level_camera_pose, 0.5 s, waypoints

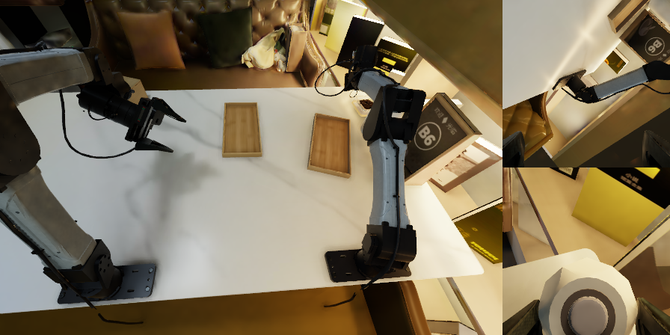R 471 485 790, 51 50 70, 86 -37 -36, 61. L -182 370 357, 87 46 -14, 44 -66 61, 79. Camera 559, 2 82 58, 100 -2 0
R618621448551550570586463464061 L455592339587546486544434561079

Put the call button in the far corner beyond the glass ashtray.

R619631449549553570587463467048 L455592339588546486544434561079
